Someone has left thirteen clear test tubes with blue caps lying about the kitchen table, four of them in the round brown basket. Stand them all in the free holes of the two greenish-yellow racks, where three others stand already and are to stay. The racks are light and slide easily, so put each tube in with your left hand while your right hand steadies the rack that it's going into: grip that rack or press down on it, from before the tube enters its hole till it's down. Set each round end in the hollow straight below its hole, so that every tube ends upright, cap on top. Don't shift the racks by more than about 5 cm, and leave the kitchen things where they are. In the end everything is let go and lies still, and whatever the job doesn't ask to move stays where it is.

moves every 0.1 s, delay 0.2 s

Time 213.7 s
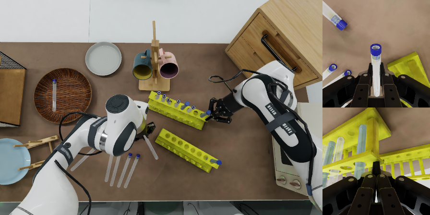C581 R556699268446575461559500419000e604603185 L490708249515596475590497544015e425595171

R500513499 L530444507517511510490
R500513499 L532448509517510509490
R500513499 L534451511518510508490
R500513499 L536454513518509507490
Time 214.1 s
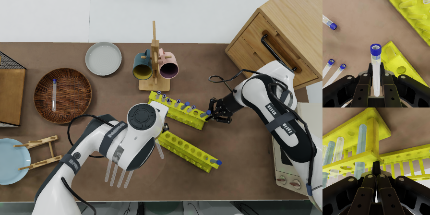C581 R556699268446575461559500419000e604603185 L501693253505600493595497530015e429593165

R500513499 L538456515519508506490
R500513499 L540460517520507505490
R500513499 L541463518521507504490
R500513500 L541467519522506503490
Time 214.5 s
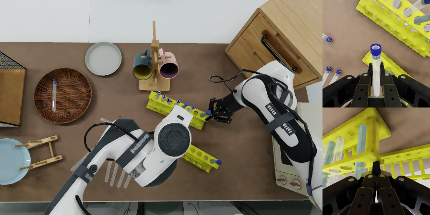C581 R556699268446575461559500419000e604603185 L512681256499599513599499517015e432592162

R500513499 L541471520522506502490
R500513499 L539475521522505501490
R500513499 L538478521521505500490
R500513499 L535481521522504500490
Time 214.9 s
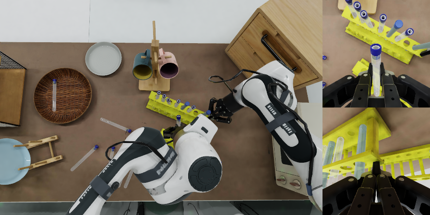C581 R556699268446575461559500419000e604603185 L525672261498593536600499507015e435593161

R500513499 L533482522522503500490
R500513499 L530485522523502499490
R500513499 L527486523524501499490
R500513499 L523489523524500498490
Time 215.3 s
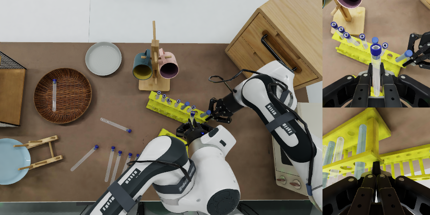C581 R556699268446575461559500419000e604603185 L535667266501582557600500499015e438594161

R500513499 L520491522525500498490
R500513499 L516493521525499498490
R500513499 L512496520526499498490
R500513499 L507499518524498498490
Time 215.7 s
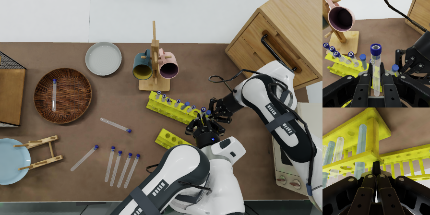C581 R556699268446575461559500419000e604603185 L542665271503565576600501495015e441595163

R500513499 L504501517522497497490
R500513500 L499503514515496497490
R500513499 L495502512511495498490
R500513499 L492501511508495498490
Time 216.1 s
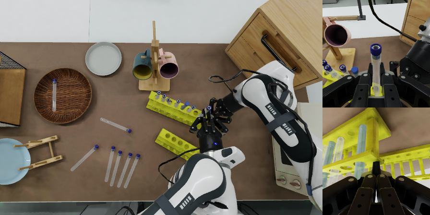C581 R556699268446575461559500419000e604603185 L547667275505547588600502493015e444597164

R500513499 L491500509506495498490
R500513499 L491500508504495498490
R500513499 L491500506503495498490
R500513499 L491497506503495498490
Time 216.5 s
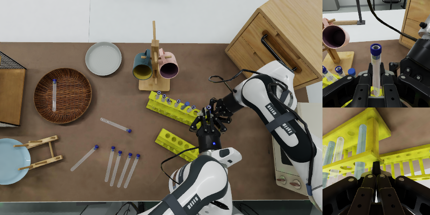C581 R556699268446575461559500419000e604603185 L547670276506544590600502493015e446599166

R500513499 L492495505503495498490
R500513499 L492494505503495499490
R500513499 L492493505504495499490
R500513499 L492493505504495499490
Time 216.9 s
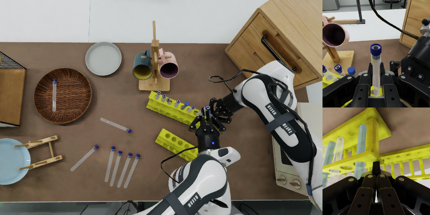C581 R556699268446575461559500419000e604603185 L547671276505544590600502493015e446599166

R500513499 L492493505503495499490
R500513499 L493494504502496499490
R500513499 L496495503502497499490
R500513499 L497495502
R500513499 L499496501
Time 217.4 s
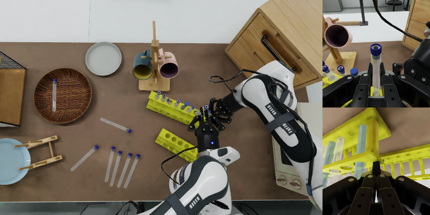C581 R556699268446575461559500419000e604603185 L545670277502542591600501497015e446599166

R500513499 L500496501
R500513499 L500497500
R500513500
R500513499
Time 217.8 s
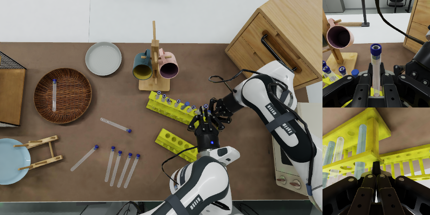C581 R556699268446575461559500419000e604603185 L545669278502541591600501498015e447599166

R500513499
R500513499
R500513499
R500513499 L500503499
R500513499 L500506498502500500490
R500513499 L500509498
R500513500 L499512498
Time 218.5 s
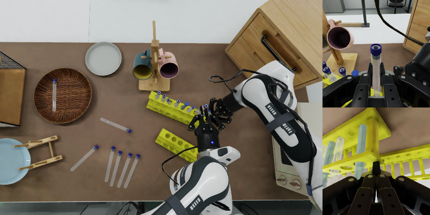C581 R556699268446575461559500419000e604603185 L545669278502540591600501498015e447599165

R500513499 L499515498
R500513499 L499516500
R500513499 L500518500
R500513499 L500520501
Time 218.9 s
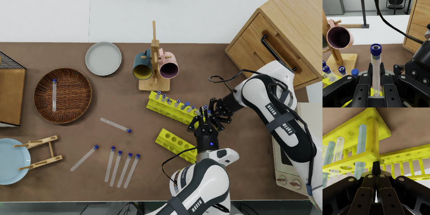C581 R556699268446575461559500419000e604603185 L544671277502539592600501497015e447599165

R500513499 L500522501
R500513500 L501524501
R500513499 L501526501
R500513499 L501527501
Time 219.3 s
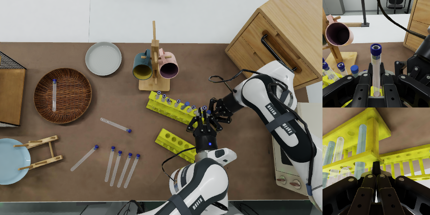C581 R556699268446575461559500419000e604603185 L544675277502539592600501497015e448600166

R500513499 L501528501
R500513499 L501528501
R500513500 L502528501
R500513499 L502528502
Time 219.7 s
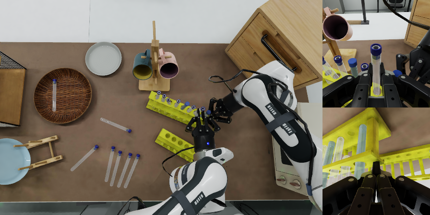C581 R556699268446575461559500419000e604603185 L544681277502539592600501497015e449602168

R500513499 L502522502
R500513499 L502520502
R500513499 L502518502
R500513499 L502516502
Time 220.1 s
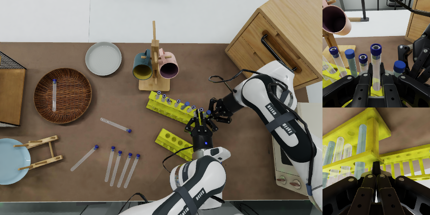C581 R556699268446575461559500419000e604603185 L544687277502539592600501498015e451604170

R500513499 L502516501
R500513499 L502516501
R500513499 L501516501499500499490
R500513499 L501516500
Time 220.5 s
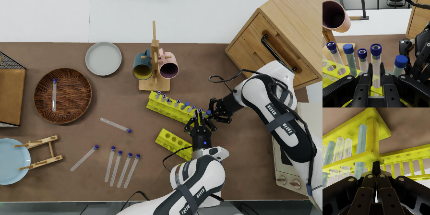C581 R556699268446575461559500419000e604603185 L544689277502539592600501497015e451605171

R500513499 L500515500498500500490
R500513499 L501513500
R500513499 L501511500
R500513499 L501509500
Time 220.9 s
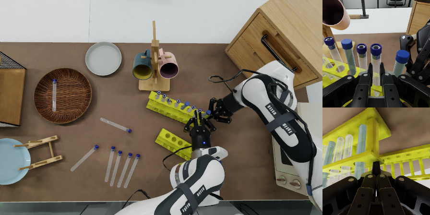C581 R556699268446575461559500419000e604603185 L544692277502539592600501497015e452605171

R500513499 L501508500
R500513499 L501508500
R500513499 L501507500
R500513500 L501506500
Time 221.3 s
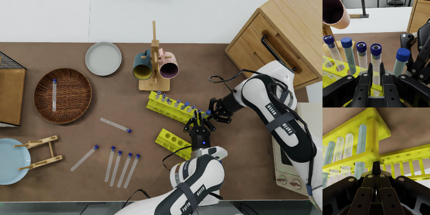C581 R556699268446575461559500419000e604603185 L544692277502540592600501497015e452606172

R500513499 L501503501
R500513499 L501502501
R500513499 L501502501
R500513499 L501502501
